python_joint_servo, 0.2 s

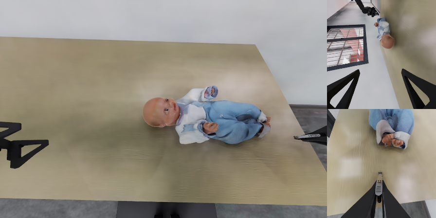R joints 21 81 6 -81 3 62 -43, 343 -478 41, 13 68 -72, 98 -18 1, 9. L joints 23 -103 -88 114 -40 54 25, 303 321 190, 43 -88 -22, -4 23 -97, 99. Torso joints 100. Base. Camera 217 24 465, 50 -1 -87, -1 -100 1
right.servo_j([0.362, 1.421, 0.105, -1.409, 0.046, 1.079, -0.742])
right.gripper.move(0.009)
left.servo_j([0.402, -1.806, -1.537, 1.984, -0.690, 0.944, 0.432])
left.gripper.move(0.099)
torso.move(0.100)
base.move(0.000, 0.000, 0.000)

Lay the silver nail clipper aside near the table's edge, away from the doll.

right.servo_j([0.292, 1.384, 0.149, -1.383, 0.106, 1.097, -0.767])
right.gripper.move(0.004)
